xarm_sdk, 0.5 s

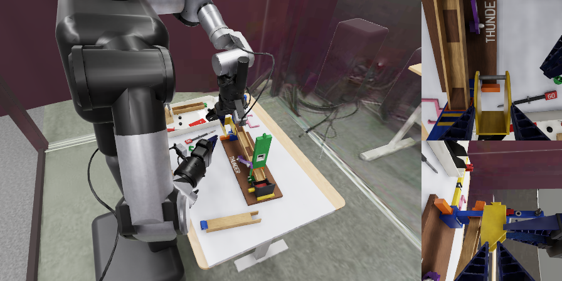R 250 -1 143, 70 70 -8, 7 5 100, 12. L 322 31 165, 1 0 -100, -99 12 -1, 42. Camera -19 -605 821, 26 64 -72, 92 -38 0
right.set_servo_cartesian([249.8, -0.6, 143.4, 94.8, -0.5, 135.0])
right.set_gripper_position(98)
left.set_servo_cartesian([321.6, 30.9, 165.4, -179.6, 0.2, -96.8])
left.set_gripper_position(349)

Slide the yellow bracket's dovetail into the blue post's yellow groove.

right.set_servo_cartesian([249.9, -0.6, 143.4, 94.8, -0.5, 135.0])
right.set_gripper_position(97)
left.set_servo_cartesian([324.8, 33.9, 153.4, -179.6, 0.2, -96.8])
left.set_gripper_position(0)
